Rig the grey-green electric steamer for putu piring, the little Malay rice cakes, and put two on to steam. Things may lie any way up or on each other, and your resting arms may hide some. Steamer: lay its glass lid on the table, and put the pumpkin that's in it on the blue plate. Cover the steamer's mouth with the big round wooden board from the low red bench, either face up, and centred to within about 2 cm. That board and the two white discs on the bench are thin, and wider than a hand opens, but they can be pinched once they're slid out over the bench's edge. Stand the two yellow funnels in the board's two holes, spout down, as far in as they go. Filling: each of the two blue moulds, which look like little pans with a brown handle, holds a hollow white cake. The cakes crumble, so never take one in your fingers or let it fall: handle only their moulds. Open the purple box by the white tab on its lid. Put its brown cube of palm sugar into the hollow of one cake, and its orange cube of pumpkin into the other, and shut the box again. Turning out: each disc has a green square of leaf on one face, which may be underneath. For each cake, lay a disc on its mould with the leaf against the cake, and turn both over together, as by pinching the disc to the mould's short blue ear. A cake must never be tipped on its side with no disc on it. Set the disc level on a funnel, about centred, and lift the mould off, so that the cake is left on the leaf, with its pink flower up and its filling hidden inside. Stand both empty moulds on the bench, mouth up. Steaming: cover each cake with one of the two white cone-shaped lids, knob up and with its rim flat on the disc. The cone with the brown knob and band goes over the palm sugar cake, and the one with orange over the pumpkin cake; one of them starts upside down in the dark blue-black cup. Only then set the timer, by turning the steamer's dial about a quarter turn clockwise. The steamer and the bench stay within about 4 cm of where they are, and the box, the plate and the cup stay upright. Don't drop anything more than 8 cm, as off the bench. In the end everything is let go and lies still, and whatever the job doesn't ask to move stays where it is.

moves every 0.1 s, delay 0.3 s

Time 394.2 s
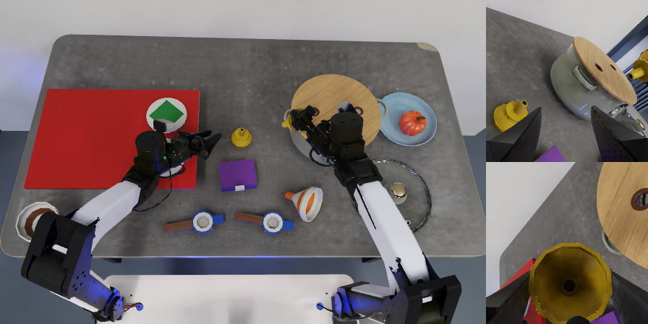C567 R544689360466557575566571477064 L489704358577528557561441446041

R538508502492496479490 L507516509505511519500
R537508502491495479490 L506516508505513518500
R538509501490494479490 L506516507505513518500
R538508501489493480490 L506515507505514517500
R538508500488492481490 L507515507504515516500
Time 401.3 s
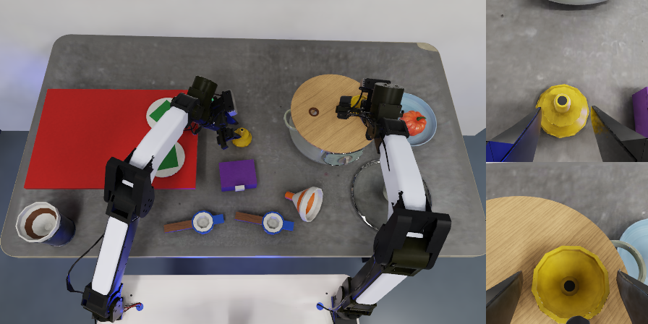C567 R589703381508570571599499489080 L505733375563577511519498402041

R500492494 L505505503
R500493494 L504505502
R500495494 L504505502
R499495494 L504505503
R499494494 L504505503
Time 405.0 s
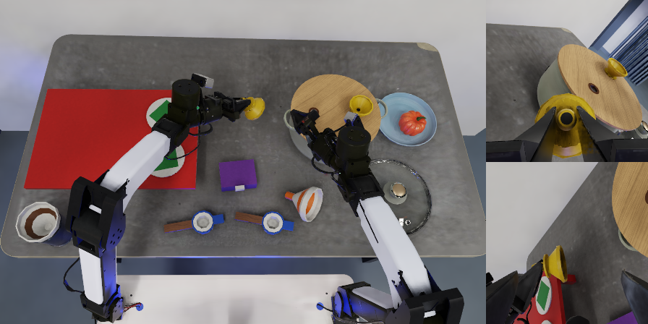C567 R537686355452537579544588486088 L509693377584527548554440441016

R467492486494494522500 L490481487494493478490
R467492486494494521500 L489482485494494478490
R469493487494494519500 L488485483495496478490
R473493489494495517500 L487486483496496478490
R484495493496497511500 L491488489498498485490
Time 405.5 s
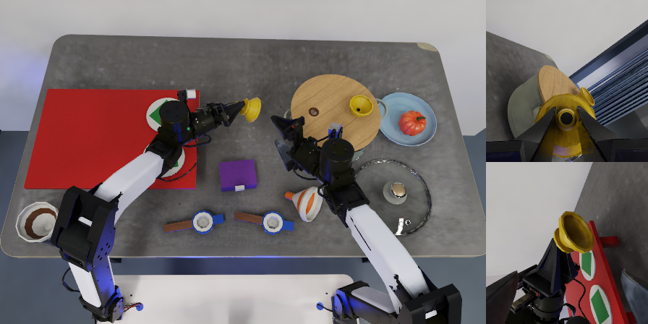C567 R521683348435525572514597479088 L504688370583507556537419455016

R493497497498499505500 L492488490498498487490
R498499499 L491490488498498487490
L491493488498498487490
L493493492499499490490
L494492493500499491490
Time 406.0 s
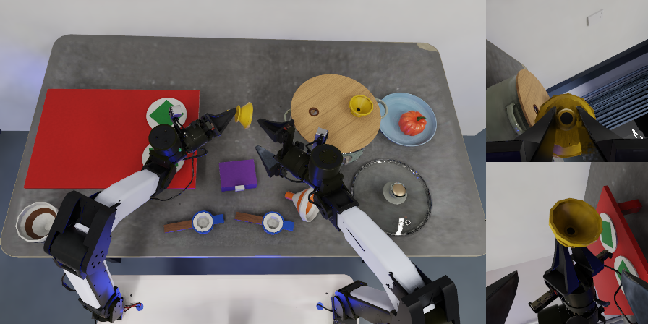C567 R514681345429519567500596473088 L500686363580491559517409463016

L494493494500499492490
L494493494500499493490
L495494494500499493490
L495495493500499493490
L496495494500499494490
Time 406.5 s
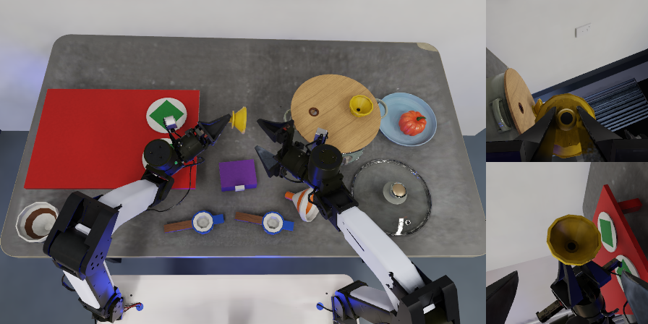C567 R514681345428519567500596474088 L497685359578483560506406466016

L497495497501499496490
L498495500
L499496500
hold
hold
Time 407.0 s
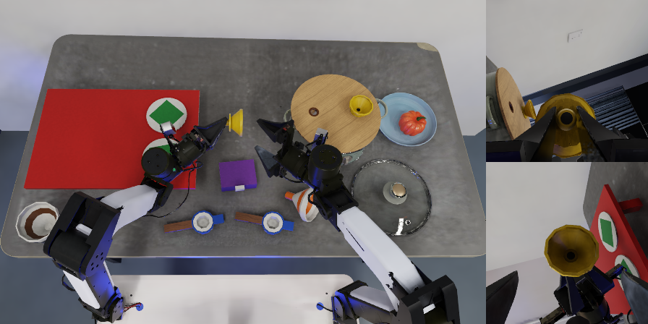C567 R514681345428518567500596474088 L496684357576478561499406467016

hold
hold
hold
hold
hold
R493502507
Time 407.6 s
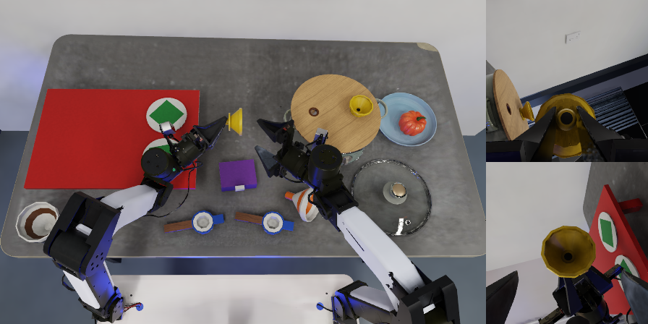C567 R514681345428518567500596474088 L496684357576477561499406466016

R486503513
R483503516
R485500515
R488500513
R490499510
R493499507
R495498506
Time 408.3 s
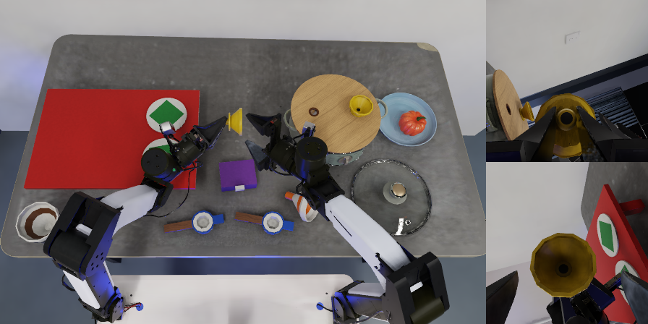C567 R507684351428520567501596473088 L496684357576477561499406466016

R495498506
R494499506
R494500506
R495500506
R496499505
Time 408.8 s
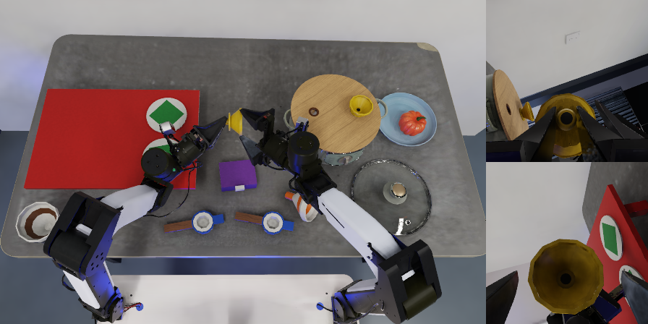C567 R504685354428519567501596473088 L496684357576477561499406466016

R497498503500500501462
R499498502500500501462
R500498501500500501476
R499501500500500500487
R499500500500500500487
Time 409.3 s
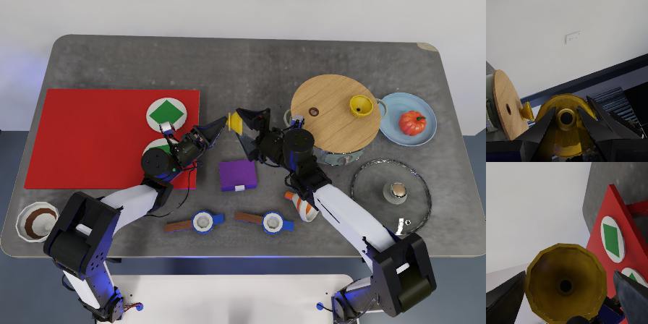C567 R503684356429519567501597474065 L496684357576477561499406466016

R500500500500500501487
hold
hold
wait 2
L500500500499500500528
L500500500499500500528
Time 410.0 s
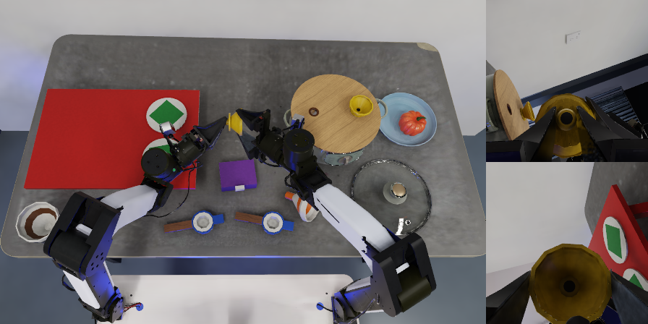C567 R503684356429518568500597474065 L496684357576477561499406466016

L500500500500500500519
hold
hold
hold
hold
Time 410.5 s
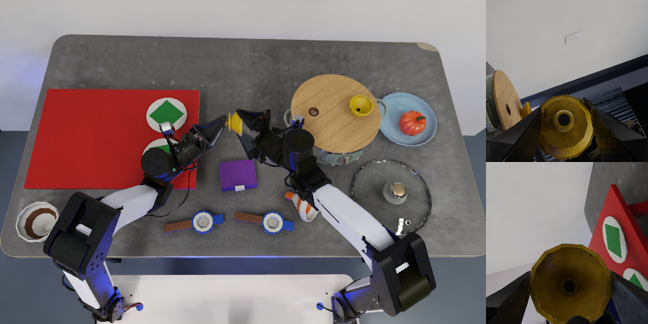C567 R503685356429518568500596474065 L496683357576477561499406466041

L494504495
L487506489
R508499495500500497490 L477507488501499506510
R515498491501500495490 L472507488503498510510
R523502494502502488490 L474509494505497515505
R525507498503503482490 L479512499505497519500
R526510503503503478490 L483511503505497521500
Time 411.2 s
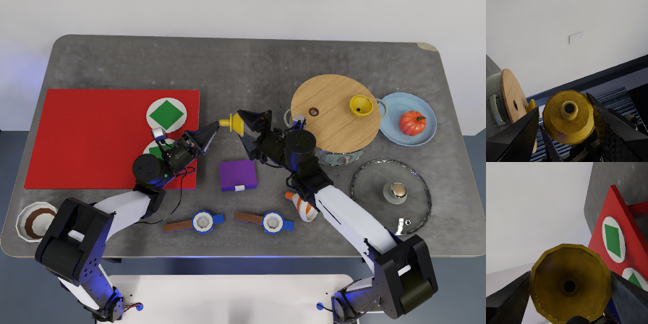C567 R505683354429519568502597475065 L488685353575480563505406465050

R525509506503502477490 L484512505504497522500
R525509506503501477490 L485512507504499522500
R525509505502501477490 L484511507505500522500
R525509505501500476490 L484511507505501522500
R525508505501499476490 L484511507504502522500
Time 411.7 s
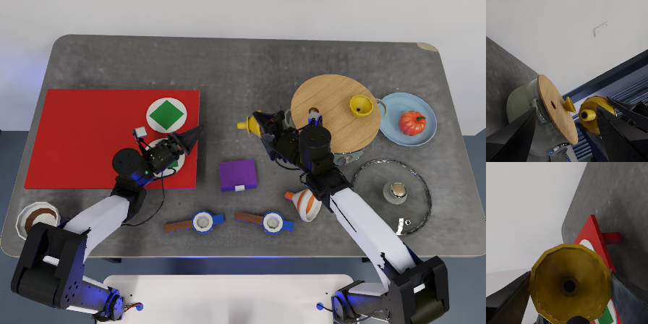C567 R516686355439535571530593480065 L479689354575499566534415460050

R525509505500498476490 L483511507504503522500
R525510504500497476490 L482512506504505521500
R526510504499497477490 L482512506504506521500
R526509504498496477490 L482511506504507521500
R526508504497495477490 L481513507504509520500
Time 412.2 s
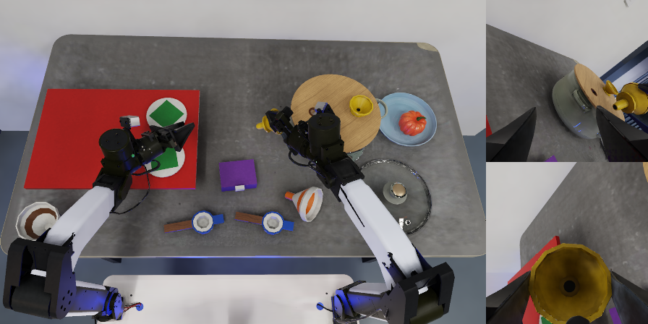C567 R527688358453552571561578484065 L470692358574521564559434454050

R526508504497494477490 L480514507504510520500
R526509503496493478490 L479514507504512519500
R525509503495493478490 L479514507504513518500
R525509502494492478490 L478515507504514516500
R526509502494491479490 L477515506504516515500
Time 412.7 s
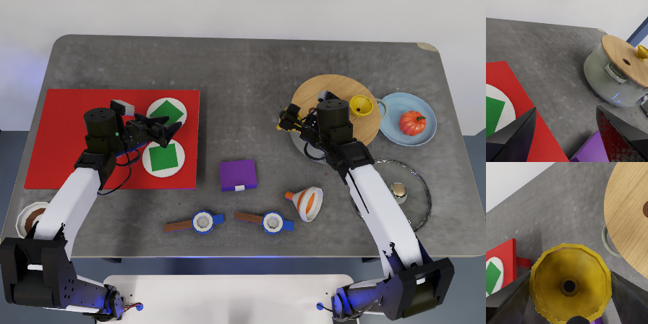C567 R539691361467567566584553488065 L461696363572539557569458442050

R526509502493490480490 L476514507504517513500
R526508502492490480490 L476514506505518512500
R525508501492489481490 L475514506506519509500
R525508500491489481490 L475514506506520507500
R517506499493493488490 L485510502503514503500
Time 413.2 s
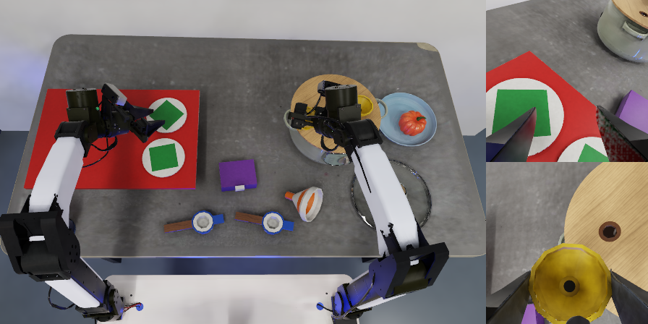C567 R550693364481580556597524498065 L449701369572553544562479424050

R513505498494494491490 L489509500503512501500
R511504499495494492490 L489506503505512500500
R512504499495495492490 L485508504505511499500
R510504498496496494490 L489507501502509499500
R506503498497498496490 L493505500502507498500
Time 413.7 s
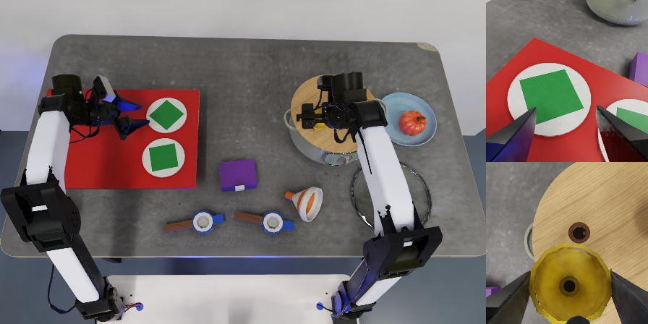C567 R557695365491587548599505510065 L439705372576556533545491411050

R503502498 L495504499502506497500
R502501498 L495504500502505497500
R501501498 L495504500501504497500
R501501499 L495503501501504497500
R501502499 L495503501501504497500
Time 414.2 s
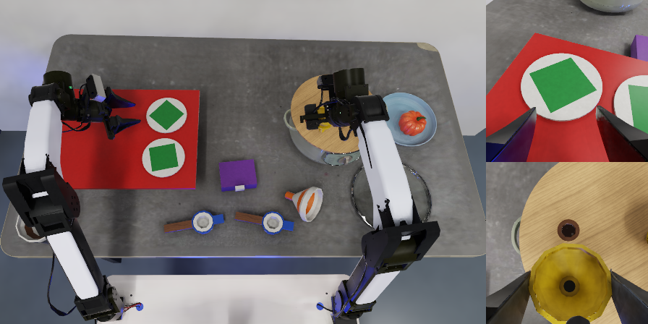C567 R559695365494589545599500514065 L434708374579555528535497406050

L496504500500503497500
L499502498499502497500
L501501498498501497500
L501501498498500497500
L501502498498500497500
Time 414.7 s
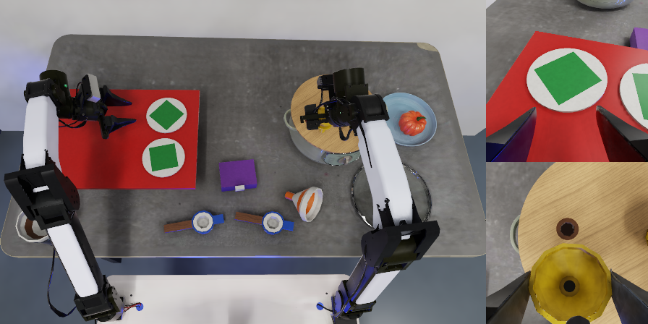C567 R560696365494590544599500514065 L431709375580554526530501405050

L501502498498500497500
L501501498498500497500
L501501499498500498500
hold
hold
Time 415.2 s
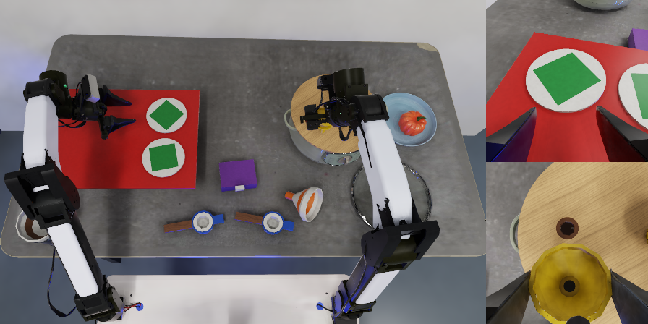C567 R560696365494590544599500514065 L432708375581552525530500405050

hold
hold
R499501508
R497502517
R496505526
R495506531
